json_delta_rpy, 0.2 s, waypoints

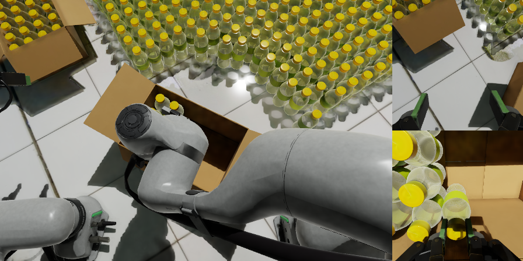R 189 79 169, -1 0 -100, -45 -89 1, 30. L 343 445 370, 44 -2 -90, 3 -100 4, 90. Camera 57 -47 925, 28 3 -96, 2 -100 -3

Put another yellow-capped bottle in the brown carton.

{"right": {"position": {"x": 0.7, "y": -0.1, "z": 0.0}, "rotation": {"roll": 0.0, "pitch": -0.5, "yaw": -0.1}, "grip": 0.50}}
